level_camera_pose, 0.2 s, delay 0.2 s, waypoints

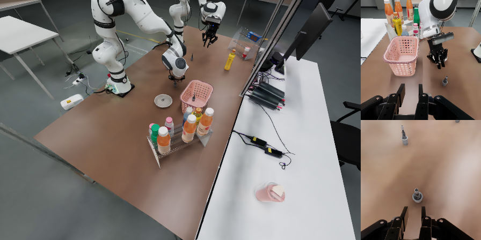R 15 756 976, -7 82 57, 99 1 11, 27. L 253 532 1165, -33 58 -75, -92 0 40, 28. Camera 876, 6 81 59, 100 -7 0
R504689494493582557599501511027 L563633541467558425408500540028

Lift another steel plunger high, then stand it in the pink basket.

R504694497494582557599500510049 L563633541467557425408500540028
